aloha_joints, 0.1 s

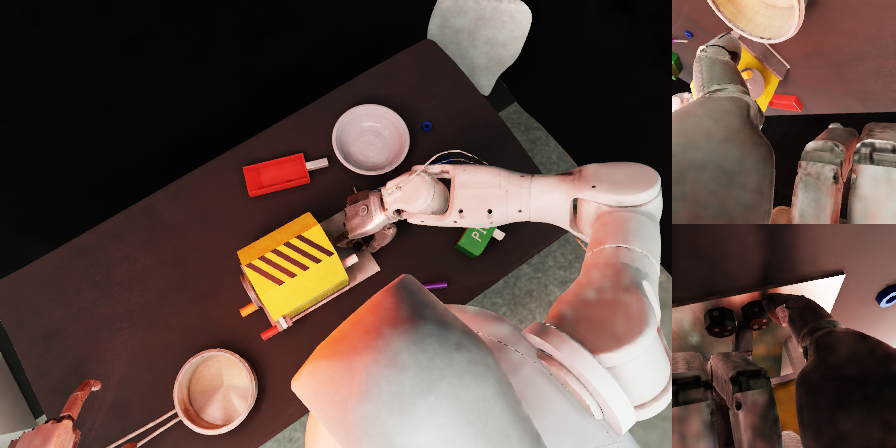R joints 44 -54 21 98 -133 8 17, 347 -140 15, -13 16 -98, -82 -57 1, 19, tips -49 -79 195, -48 -107 196, -28 -77 96, -8 -81 89, 10 -88 81. L joints 59 -112 21 110 -88 8 26, 331 396 222, 0 -34 -94, 100 1 0, 98, tips -67 38 195, -71 155 195, -29 79 95, -10 81 92, 9 87 81. Camera 188 45 1038, 22 -17 -96, -61 -79 0
[1.027, -1.949, 0.362, 1.922, -1.542, 0.146, 0.447, 1.00, -0.067, 0.038, 0.195, -0.071, 0.155, 0.195, -0.029, 0.079, 0.095, -0.010, 0.081, 0.092, 0.009, 0.087, 0.081, 0.759, -0.934, 0.369, 1.706, -2.329, 0.141, 0.296, 0.20, -0.049, -0.079, 0.195, -0.048, -0.107, 0.196, -0.028, -0.077, 0.096, -0.008, -0.081, 0.089, 0.010, -0.088, 0.081]

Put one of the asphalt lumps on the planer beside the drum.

[1.027, -1.949, 0.362, 1.922, -1.542, 0.146, 0.447, 1.00, -0.067, 0.038, 0.195, -0.071, 0.155, 0.195, -0.029, 0.079, 0.095, -0.010, 0.081, 0.092, 0.009, 0.087, 0.081, 0.768, -0.953, 0.379, 1.737, -2.315, 0.162, 0.295, 0.15, -0.050, -0.079, 0.195, -0.048, -0.107, 0.196, -0.028, -0.077, 0.096, -0.008, -0.081, 0.089, 0.010, -0.088, 0.081]
